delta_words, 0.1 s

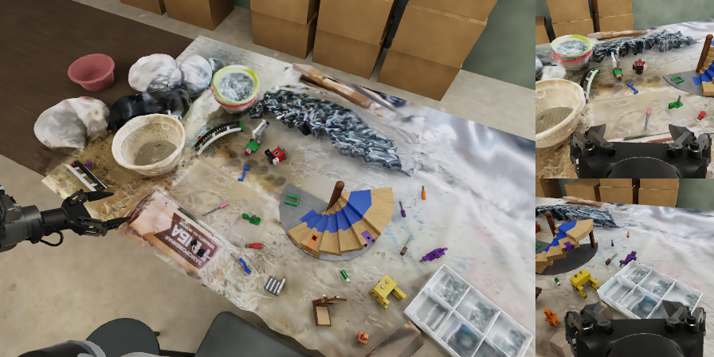R 450 719 -49, 8 60 80, 99 2 -11, 89. L -367 705 359, 62 57 53, 66 -2 -75, 89. Camera 949, 0 85 53, 100 0 0

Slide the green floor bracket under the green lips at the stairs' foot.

L right 6 down 4 away 2 cw 1 tipleft 1 close 40
